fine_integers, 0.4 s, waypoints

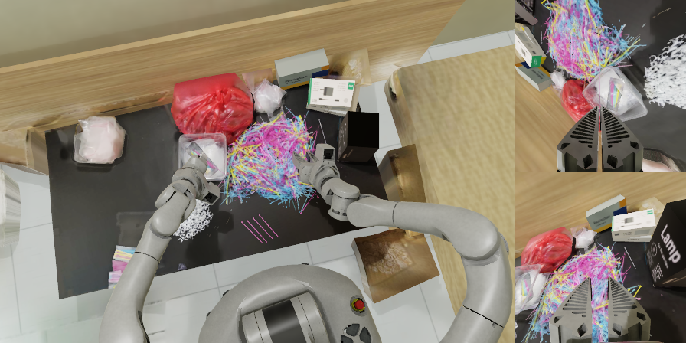R 656 -238 96, 62 3 -78, -27 -93 -25, 39. L 748 73 131, 54 -26 -80, -36 79 -49, 2. Camera 353 27 1416, 22 -8 -97, -33 -94 0
65581,-23772,9638,-27821,5224,-9688,3861,74840,7269,13061,-6804,25137,-5576,249

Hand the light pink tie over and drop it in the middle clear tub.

71537,-31422,5654,-30287,6027,-10704,4000,79771,9661,10077,-7991,23694,-4886,24
